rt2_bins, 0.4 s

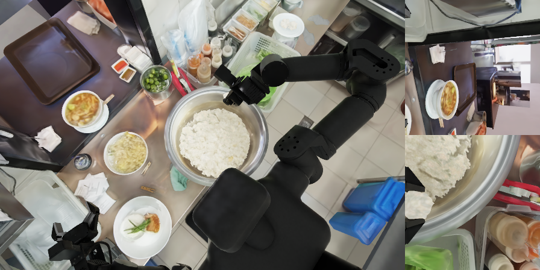R 320 -365 218, 36 -8 -93, 4 -99 11, 33. L 465 338 308, 94 -24 -24, -26 -97 -3, 107. Camera 163 8 1059, 16 -19 -97, -77 -63 0

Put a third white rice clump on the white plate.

0 125 83 129 120 105 103 180 128 128 128 128 128 128 0
